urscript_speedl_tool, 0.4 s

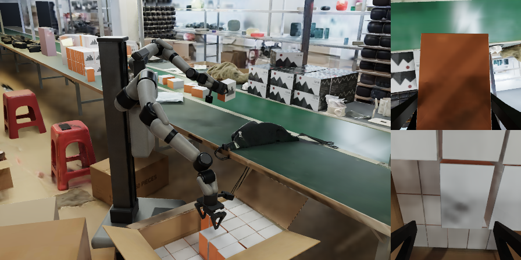R 58 823 1177, -1 100 0, 58 1 -82, 83. L 170 489 2045, 60 47 65, -69 -11 72, 62. Camera 1092, 0 34 94, 100 0 0

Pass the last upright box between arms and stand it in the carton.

speedl(in_tool([0.039, -0.040, -0.108, -0.07, 0.07, -0.32]), a=5) # right
rq_move(16) # right
speedl(in_tool([0.016, -0.058, -0.060, 0.22, -0.05, 0.21]), a=5) # left
rq_move(195) # left
